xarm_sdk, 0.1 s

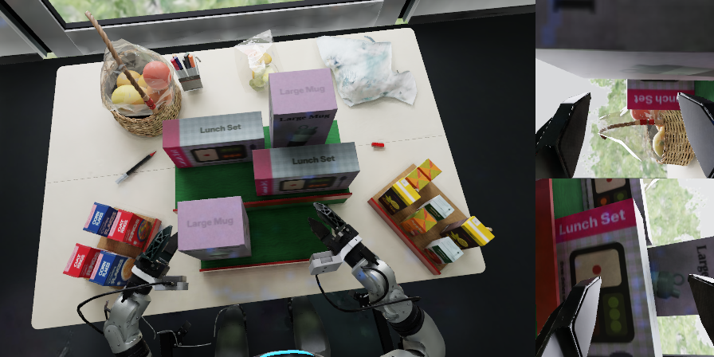R 315 -98 230, 79 59 -15, 26 -10 96, 62. L 305 206 214, 83 -56 0, -1 -1 -100, 62. Camera 177 5 926, 31 -1 -95, -9 -100 -1
right.set_servo_cartesian([315.3, -98.4, 230.1, 99.1, -13.2, 124.8])
right.set_gripper_position(647)
left.set_servo_cartesian([305.1, 206.1, 213.7, -89.9, -0.9, -123.9])
left.set_gripper_position(646)

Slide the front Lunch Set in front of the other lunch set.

right.set_servo_cartesian([322.2, -133.4, 230.7, 102.2, -15.1, 120.0])
right.set_gripper_position(643)
left.set_servo_cartesian([305.2, 206.2, 213.7, -89.9, -0.9, -123.9])
left.set_gripper_position(642)
